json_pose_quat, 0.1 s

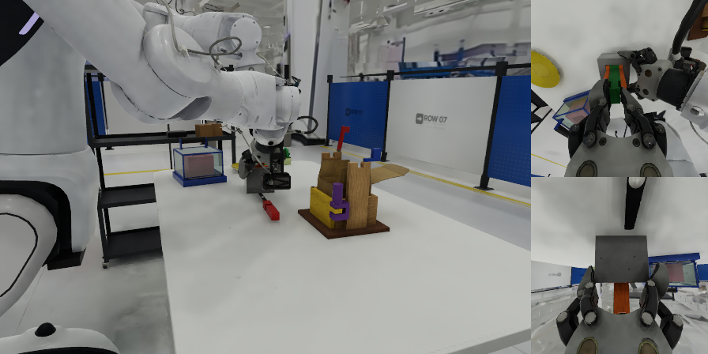R 462 121 53, 8 63 -77, -99 17 3, 95. L 470 136 156, 15 -10 -98, -23 -97 6, 15. Camera 161 -746 267, 33 91 -24, 94 -34 0
{"right": {"position": [0.462, 0.121, 0.053], "rotation": [0.250, -0.603, 0.722, 0.230], "gripper": 0.095}, "left": {"position": [0.470, 0.136, 0.156], "rotation": [0.039, 0.990, -0.111, 0.081], "gripper": 0.015}}

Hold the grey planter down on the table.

{"right": {"position": [0.457, 0.124, 0.051], "rotation": [0.247, -0.605, 0.720, 0.234], "gripper": 0.054}, "left": {"gripper": 0.000}}
